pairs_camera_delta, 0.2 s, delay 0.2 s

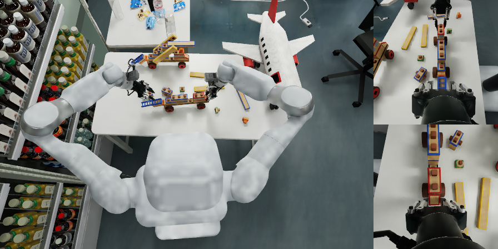R 115 -156 1255, -25 33 91, -7 -94 32, 31. L -183 -158 1180, 50 23 83, 10 94 -32, 41. Camera 1216, -1 -32 -95

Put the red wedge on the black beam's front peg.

R: position x=+1 y=+5 z=+6 rotation rx=-0.2 ry=+0.2 rz=+0.2 grip=-31 | L: position x=+0 y=+0 z=+0
